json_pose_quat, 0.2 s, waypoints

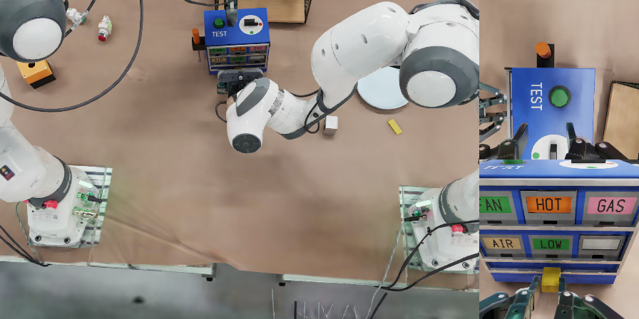R 386 60 42, 86 9 -51, 11 -99 0, 23. L 475 87 205, -2 2 -100, 99 15 -2, 43. Camera -250 19 1061, 34 2 -94, 6 -100 0
{"right": {"position": [0.386, 0.060, 0.042], "rotation": [0.025, -0.866, -0.047, -0.497], "gripper": 0.023}, "left": {"position": [0.475, 0.087, 0.205], "rotation": [0.015, -0.650, -0.759, 0.001], "gripper": 0.043}}

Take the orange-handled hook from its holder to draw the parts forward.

{"right": {"rotation": [0.023, -0.866, -0.047, -0.497], "gripper": 0.000}, "left": {"position": [0.453, 0.173, 0.199], "rotation": [0.001, -0.654, -0.757, 0.001], "gripper": 0.044}}
